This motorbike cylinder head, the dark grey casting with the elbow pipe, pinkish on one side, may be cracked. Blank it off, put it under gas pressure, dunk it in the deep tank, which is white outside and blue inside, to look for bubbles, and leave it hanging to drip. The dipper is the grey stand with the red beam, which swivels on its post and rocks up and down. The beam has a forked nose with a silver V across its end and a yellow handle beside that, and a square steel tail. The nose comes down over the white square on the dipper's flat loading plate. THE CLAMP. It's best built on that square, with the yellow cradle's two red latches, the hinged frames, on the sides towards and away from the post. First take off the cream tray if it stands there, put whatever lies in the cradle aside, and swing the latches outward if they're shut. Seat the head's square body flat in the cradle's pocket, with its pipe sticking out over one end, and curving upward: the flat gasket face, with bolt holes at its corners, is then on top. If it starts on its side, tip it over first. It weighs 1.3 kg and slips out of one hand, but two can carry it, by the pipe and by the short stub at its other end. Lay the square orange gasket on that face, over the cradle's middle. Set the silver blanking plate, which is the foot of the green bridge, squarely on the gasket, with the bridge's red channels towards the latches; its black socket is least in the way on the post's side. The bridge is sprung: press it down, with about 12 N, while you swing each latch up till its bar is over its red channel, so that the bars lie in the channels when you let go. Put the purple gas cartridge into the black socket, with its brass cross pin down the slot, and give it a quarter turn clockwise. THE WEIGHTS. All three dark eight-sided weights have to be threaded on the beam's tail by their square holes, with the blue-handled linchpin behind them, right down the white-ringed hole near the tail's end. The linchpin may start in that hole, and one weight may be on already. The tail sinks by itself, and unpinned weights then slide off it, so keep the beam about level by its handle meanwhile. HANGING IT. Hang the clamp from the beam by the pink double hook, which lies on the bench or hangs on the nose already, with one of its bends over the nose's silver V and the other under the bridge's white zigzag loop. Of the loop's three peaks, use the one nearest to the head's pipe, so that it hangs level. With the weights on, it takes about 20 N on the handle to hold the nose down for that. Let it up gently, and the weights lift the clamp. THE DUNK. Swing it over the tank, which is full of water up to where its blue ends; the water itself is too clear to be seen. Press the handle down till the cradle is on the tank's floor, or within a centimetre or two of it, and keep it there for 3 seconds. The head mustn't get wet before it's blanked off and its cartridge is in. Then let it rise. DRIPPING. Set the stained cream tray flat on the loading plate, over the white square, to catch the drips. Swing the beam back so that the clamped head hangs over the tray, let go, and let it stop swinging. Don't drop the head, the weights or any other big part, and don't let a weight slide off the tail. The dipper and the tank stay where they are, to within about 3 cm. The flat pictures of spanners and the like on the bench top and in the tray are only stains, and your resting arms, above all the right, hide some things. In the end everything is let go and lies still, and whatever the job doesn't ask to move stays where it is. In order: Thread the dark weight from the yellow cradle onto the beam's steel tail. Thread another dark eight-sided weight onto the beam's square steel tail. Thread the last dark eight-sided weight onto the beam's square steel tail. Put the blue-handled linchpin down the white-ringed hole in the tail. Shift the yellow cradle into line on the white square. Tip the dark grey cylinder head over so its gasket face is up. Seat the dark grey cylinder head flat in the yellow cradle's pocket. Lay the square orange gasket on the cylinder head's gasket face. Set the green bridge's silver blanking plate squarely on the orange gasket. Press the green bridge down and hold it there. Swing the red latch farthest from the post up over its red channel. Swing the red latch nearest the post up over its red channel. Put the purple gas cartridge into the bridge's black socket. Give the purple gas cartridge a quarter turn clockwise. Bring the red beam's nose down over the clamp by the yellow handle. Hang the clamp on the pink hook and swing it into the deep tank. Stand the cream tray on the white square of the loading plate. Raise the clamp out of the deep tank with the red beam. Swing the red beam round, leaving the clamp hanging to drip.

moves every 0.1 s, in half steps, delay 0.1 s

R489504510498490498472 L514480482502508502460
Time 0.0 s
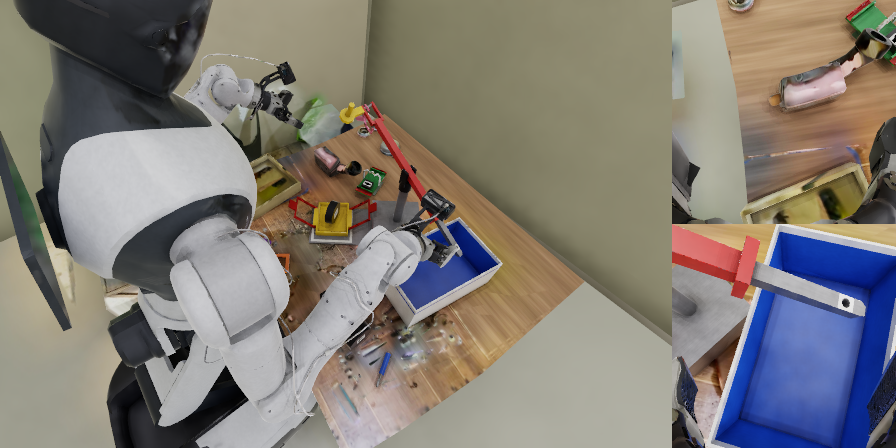C554 R557683368558559555568501427121e467675283 L467676485576559527533501406121e371668413

R479508519494480499473 L527460464505518505460
R473512522492476499481 L536444454509524505460
R482510515494484499500 L524462472506516501460
R482508515494484499500 L524464470506514501465e490484540
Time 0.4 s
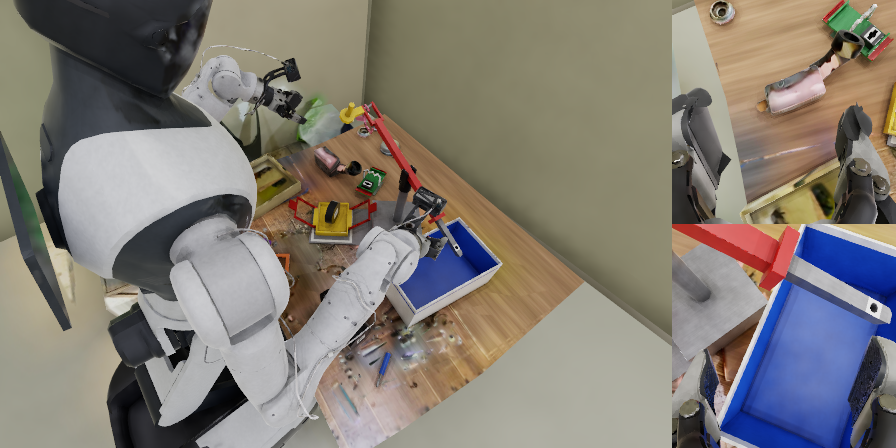C554 R553684371551561560578497437094e469675281 L473668478578560520521505402064e372667419

R477510520494480499500 L529458462507518505479e488476556
R475512522494476499500 L534448455509524507493
R484508514496484501500 L524464472507516503500
R486508514494484499500 L524462472507514503500e495470553
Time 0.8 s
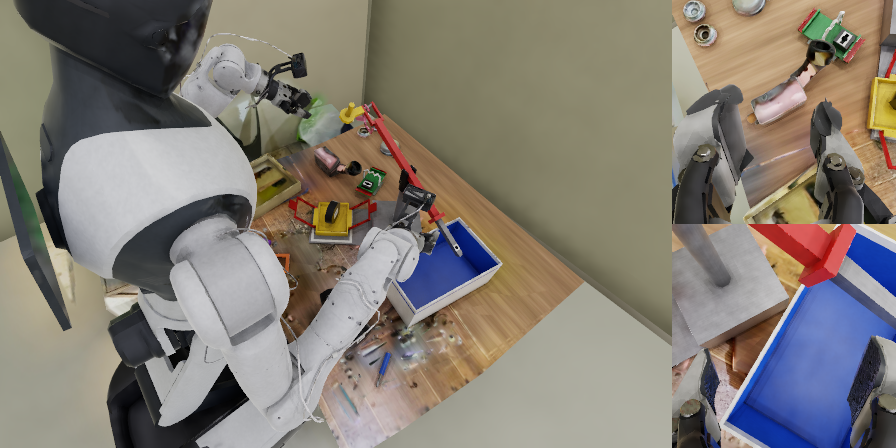C554 R548686375543563565586495448094e472674280 L478660471578562513509510401043e371663428

R479510519492478499500 L529458462507518505500e494458570
R473512524492476499500 L532448455511522505500
R484506514496486499500 L522466471507516503500
R482508515496484499500 L524464470507516503500e506458556
